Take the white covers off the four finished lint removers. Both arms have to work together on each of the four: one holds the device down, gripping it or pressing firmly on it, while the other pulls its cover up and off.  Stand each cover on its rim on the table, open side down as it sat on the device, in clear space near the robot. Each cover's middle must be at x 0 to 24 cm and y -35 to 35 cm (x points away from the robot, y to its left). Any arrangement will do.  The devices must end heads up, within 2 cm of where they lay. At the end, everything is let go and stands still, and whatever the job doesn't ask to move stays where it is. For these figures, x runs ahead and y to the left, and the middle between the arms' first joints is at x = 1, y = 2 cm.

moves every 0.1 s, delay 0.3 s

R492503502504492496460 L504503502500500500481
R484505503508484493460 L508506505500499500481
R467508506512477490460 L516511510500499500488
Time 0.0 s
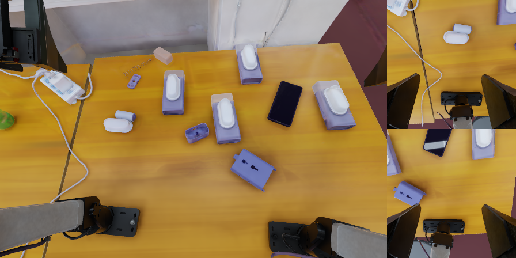C567 R583562300502589546600502493087 L425561313502588548600501494087

R454504510517473488460 L523514515
R445504514520473487460 L529518520501497500500
R443507518520475487478 L531520523502495500500
R442508522521476487500 L532522526502494500500
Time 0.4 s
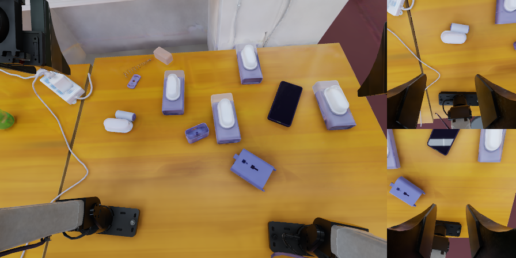C567 R573569300496588548599497514022 L429565314503589546600501492069

R442508524522478488500 L532523528502494500500
R442506525522479489500 L532523529503494500500
R442504525523479490500 L532523529503494500500
R441502526523479491500 L532523528503494500500
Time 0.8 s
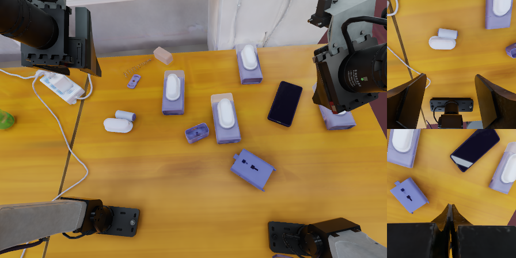C567 R551577302489583555588482544000 L440573320503590544600501492069

R439505526523478491500 L532524529503494500500
R437509528522477491500 L532526528503494500500
R435512529521477491500 L532527527503495500500
R435513530521476491500 L531527526503495500500
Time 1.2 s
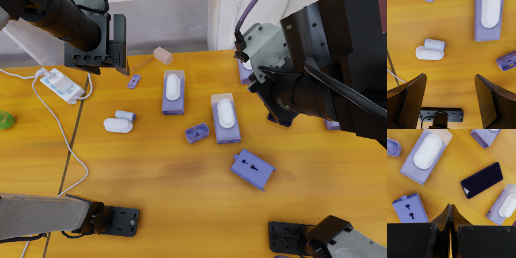C567 R531583305480575563570466562000 L451581327502590544600501494069

R434513531521476492500 L531527526503495499500
R438515532521475492500 L529527525502495499500
R440516533521474492500 L527527524502495500500
R445516533521473493500 L524525522502495500500
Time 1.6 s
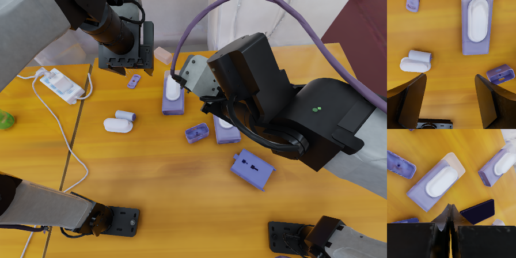C567 R511593310471570566546450573000 L462591334501590544600501496069

R446515531520471493500 L522522520503496500500
R450514528519470494500 L519518519503496499500
R452513525519468494500 L518517519503496500500
R458512523518468494500 L515516517503497500500
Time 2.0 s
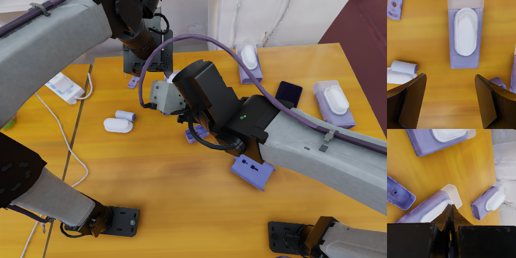C567 R498604319463565566521436574000 L470601339499591543600501498069

R463511522518467493500 L515515516503497500500
R470508520518468493500 L513510515504497499500
R475506519518468493500 L511509514503497499500
R479501515515474495500 L509507511503498500500
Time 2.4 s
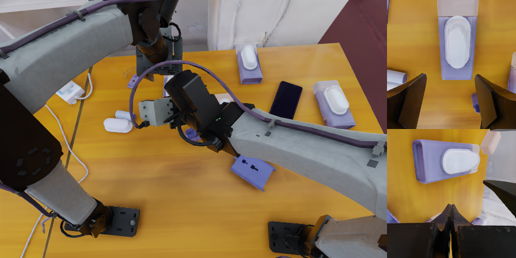C567 R486613324449562560492427568000 L474608342499591542600501500069

R481500511512479497500 L507506510
R484496508509486500500 L506502508
R487492507507491502500 L505500506
R490490507505494503500 L503499505
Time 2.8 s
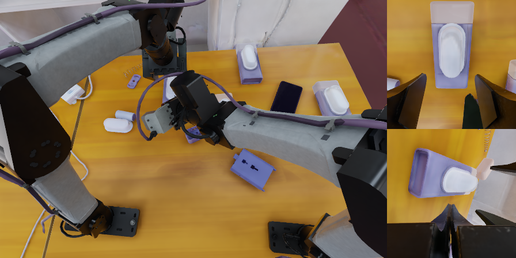C567 R482618328441561553470422555000 L476612344499590543600501502069

R492490507504496503500 L503499504
R493491507504497503500 L503499504
R493491507503498504500 L503499504
R494492506503499503500 L503499504
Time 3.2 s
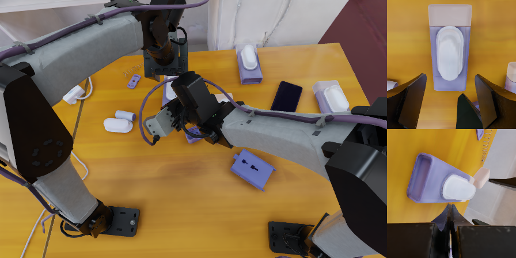C567 R481618328438560551466421551000 L476612345499590544600500502069

R495493505502499503500 L502498504
R496494503 L501497504
R497495502 L501497502
R499498501 L500498501
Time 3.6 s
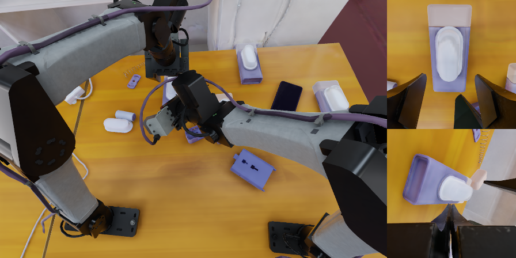C567 R480617329436558551466420549000 L477612345498590544600502502069

hold
hold
hold
R498507500 L500508502
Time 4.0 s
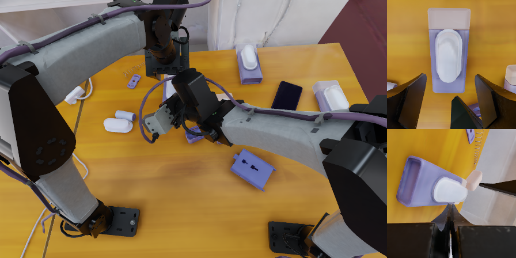C567 R479616330435556551467419548000 L477612346498589545600501503069

R495513500 L499516504
R494516500 L498522505
R493515500 L496528503
R494511499 L495530500
R495510499 L496528498
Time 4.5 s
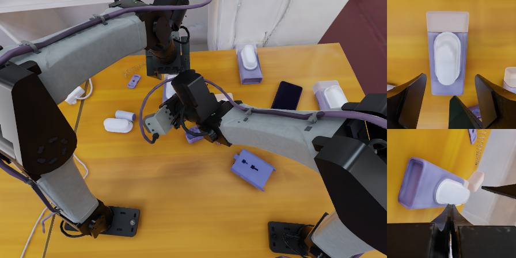C567 R478620330436557551467419549000 L478613348498588547600500503069

R498511498 L496524498
R499514497 L496521497
R501516494 L496517497
R504519492 L496515496
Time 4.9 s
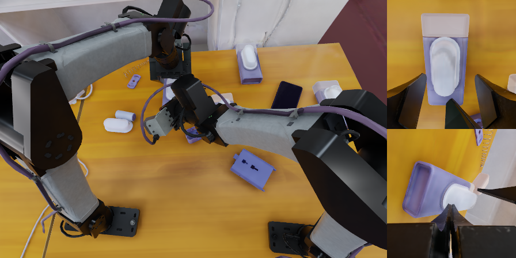C567 R477623332435556551467419548000 L478619348498589546600501503069

R506521490 L495513496
R507522489 L495512494497500501500
R506519489 L494512493497500501500
R505515490 L494512493496500501500
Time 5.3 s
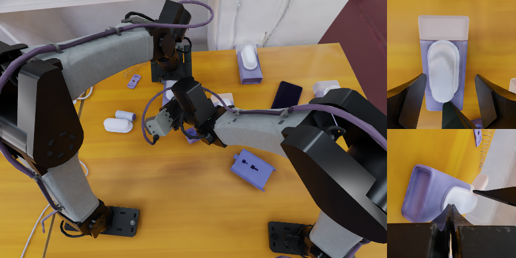C567 R477625332434555552469417547000 L478621349499588547600500503069

R504511491 L494512493496500501500
R504511492 L495509495497500501500
R504512491498501498500 L496506496498500501460
R504511492498501498500 L497503498499500500460
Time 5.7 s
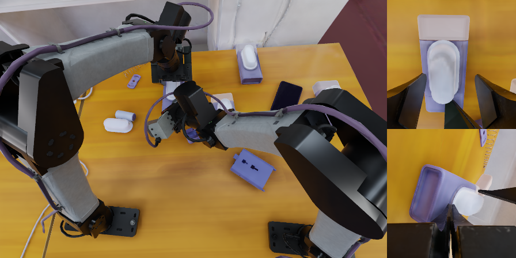C567 R477626331434554552469417547000 L478623348498589546600500503069

R503510493498501497500 L498501500499500500466
R503510493497500497500 L499500500499501499483
R503510494497500497500 L500500500499501499484
R503509494497500497500 L500500500500501500484
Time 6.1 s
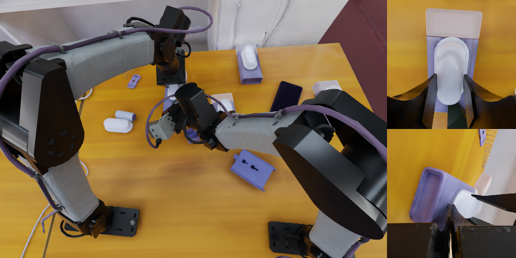C567 R478627331434553553469416546000 L477624347497589545600501503035

R503509495497500497500 L499496500
R503509495497500498500 L499491500
R503509495496500498500 L500486500
R503509495496500498500 L500480500
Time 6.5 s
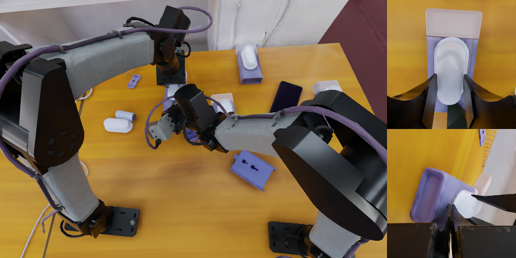C567 R478627331435553554469416545000 L477624347498589545600501503035

R503509495496500498500 L499474498
R503508496497500498500 L499468497
R504508497497500498500 L499465496
R505508497497500498500 L499461496
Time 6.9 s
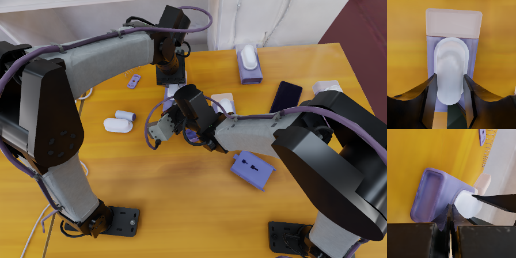C567 R477627330434553554469416545000 L477623347497590544600502503035

R504507498497500498500 L498463494
R504507498497500498500 L498463493
R504507498497500498500 L499464495
R504507497497500498500 L500466497503500498490
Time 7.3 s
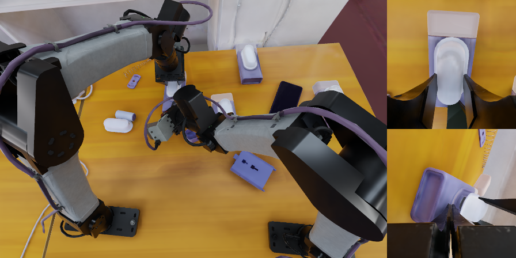C567 R477627330434553553469416545000 L477620347497590543600502503035

R503507497497500498500 L501469498503501498490
R503507497497500498500 L501470498504501498490
R503506497497500498500 L501472498504501498490
R502506496497500498500 L501472498504501498490
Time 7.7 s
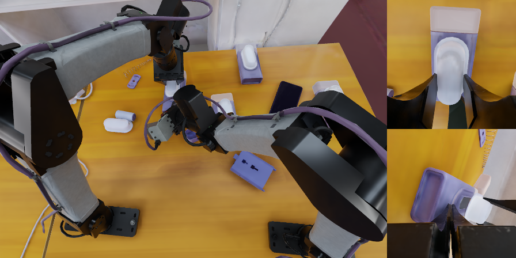C567 R477627330434553553469416545000 L476618346496591542600503503035

R502506496497500498500 L501475499503501498490
R502506496497500498500 L501483499
R503506497497500498500 L501494499
R503506497497500498500 L500503497
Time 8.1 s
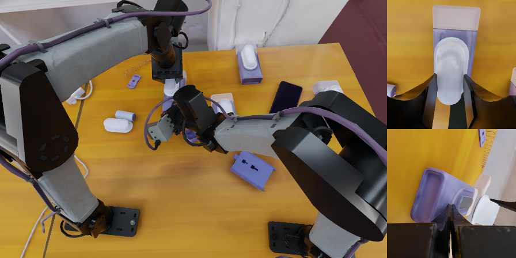C567 R477627330434553553469416545000 L476613346497590544600502503035

R503506497497500498500 L500504498
R503506497497500498500 L501504500
R502506497497500498500 L501504500
R502507496497500498500 L501504500
